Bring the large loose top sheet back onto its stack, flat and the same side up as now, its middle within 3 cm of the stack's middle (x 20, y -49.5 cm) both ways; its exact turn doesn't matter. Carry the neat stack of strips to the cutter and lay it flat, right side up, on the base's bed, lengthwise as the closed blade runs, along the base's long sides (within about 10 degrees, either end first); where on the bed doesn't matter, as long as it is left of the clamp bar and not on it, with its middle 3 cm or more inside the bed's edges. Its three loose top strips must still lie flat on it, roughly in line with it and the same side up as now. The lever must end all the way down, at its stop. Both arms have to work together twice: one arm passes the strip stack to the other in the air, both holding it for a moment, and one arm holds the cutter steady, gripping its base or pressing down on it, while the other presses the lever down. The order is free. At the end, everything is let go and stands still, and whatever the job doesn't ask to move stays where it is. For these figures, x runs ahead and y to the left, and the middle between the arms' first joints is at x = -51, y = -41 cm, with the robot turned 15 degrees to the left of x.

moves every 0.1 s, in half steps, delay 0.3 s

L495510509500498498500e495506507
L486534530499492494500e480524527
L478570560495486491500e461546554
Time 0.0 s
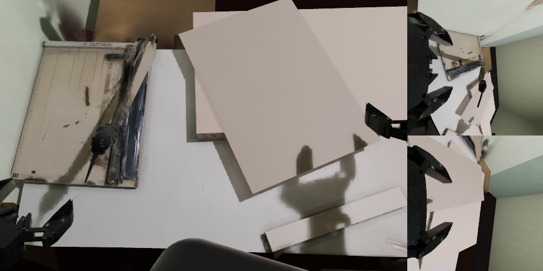C570 R593661333480559578597500525083e581653218 L428660287527557577595498468082e429623158

L475604580490482489500e445560582
L477626592485482492500e438560602
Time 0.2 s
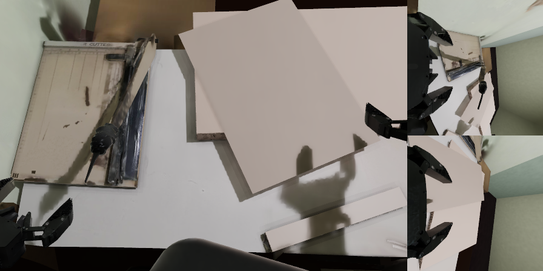C570 R593661333480559578597500525083e581653218 L427662289526557578595498470082e427624159

L476640588478482499500e435554614
L470636577475486508500e438540618
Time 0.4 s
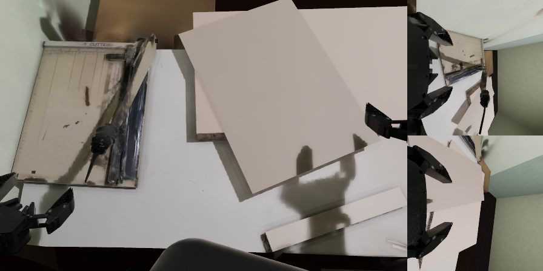C570 R593661333480559578597500525083e581653218 L423670295523559578597494476082e423629165

L466618559476488514500e446524607
L461590540478490515500e459512584
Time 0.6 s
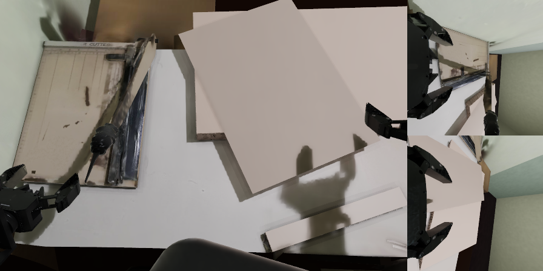C570 R593661333480559578597500525083e581653218 L419684304517563575598491484082e417634175

L475554524486496512500e476506556
L490520512495500505500e491502523
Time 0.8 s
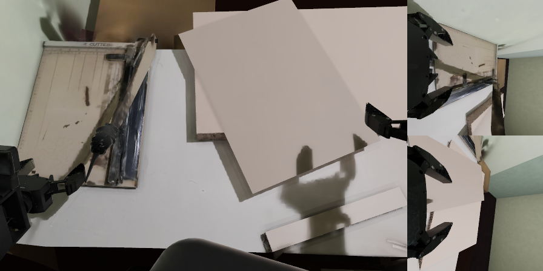C570 R593661333480559578597500525083e581653218 L414700312509572569600496492082e410638188

L501504504
hold
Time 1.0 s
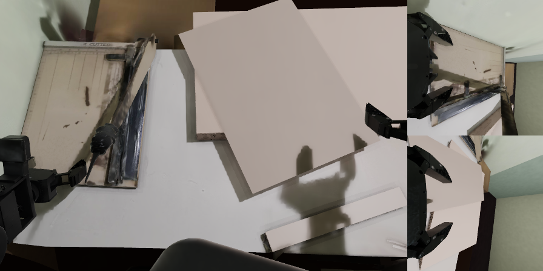C570 R593661333480559578597500525083e581653218 L411707314504576564600500494082e407639194

hold
hold
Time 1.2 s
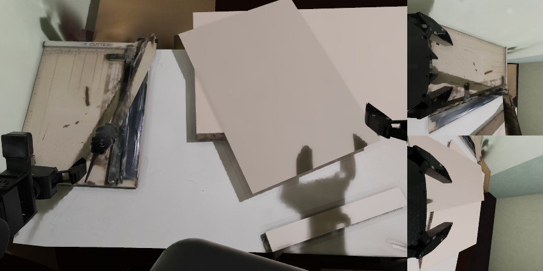C570 R593661333480559578597500525083e581653218 L411707315504577564600500494082e407639195

R500500500500500500460 L500504500
R500500500500500500460 L500510500
R500500500500500500460 L502512500
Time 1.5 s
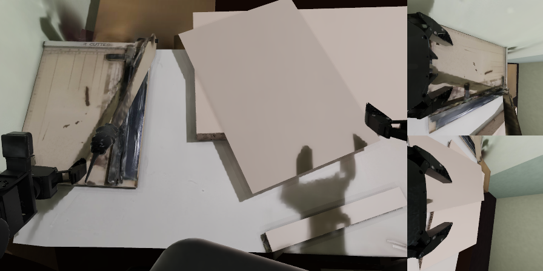C570 R593661333480559578597500525083e581653218 L411707315504577564600500494082e407639195

R500500500500500500460 L502510500
R500500500500500500460 L502508502
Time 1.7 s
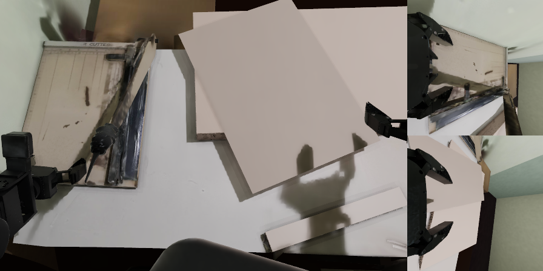C570 R593661333480559578597500525066e581653218 L411708314504577564600500494082e407639195

R500500500500500500461e513496494 L502510502
R500500500500500500473e515496494 L502510502
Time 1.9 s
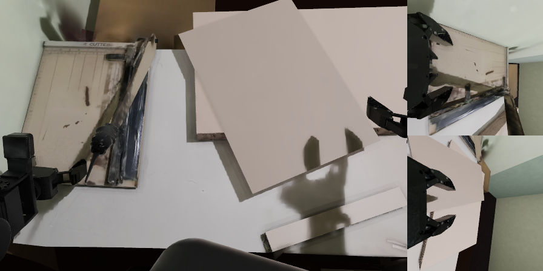C570 R593661333480559578597500525039e581653218 L411709314504577564600500494082e407639195

R504500497500500498488 L502508500
L504512497
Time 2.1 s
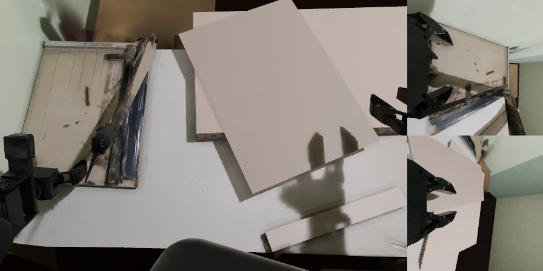C570 R592661334479559578597500525012e582653218 L411710315504577564600500494082e407639195

L503516495
L500500500500500500500
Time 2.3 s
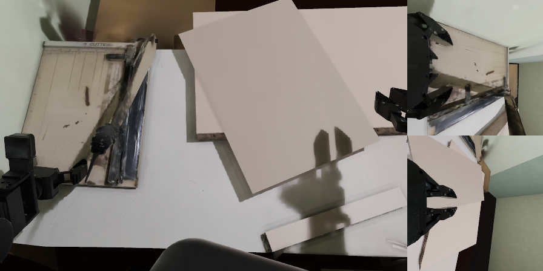C570 R593661333480559578597500525000e583653217 L411710315504576564600500494083e407639195

L500500500
L500500498
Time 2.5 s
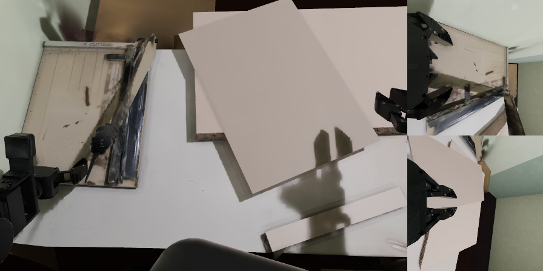C570 R593661333480559578597500525000e583653217 L411710316504576565600500494083e407639196

hold
hold
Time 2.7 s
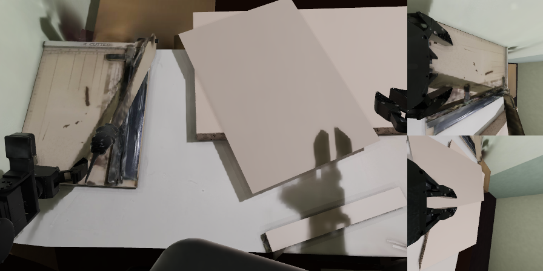C570 R593661333480559578597499525000e583653217 L411710316504576565600500494083e407639196

hold
R489498506500498502500e499500504
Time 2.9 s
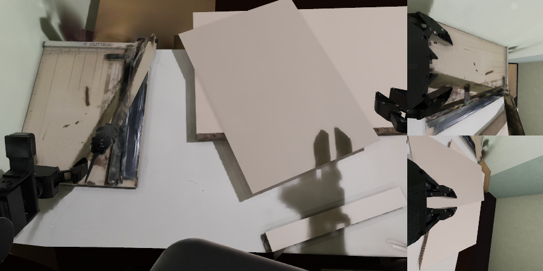C570 R593661333480559578597499525000e583653217 L411710316504576565600500494083e407639196

R459490524504492501500e498500514
R412476547508484503500e494498529
R366462563513474506500e492496542
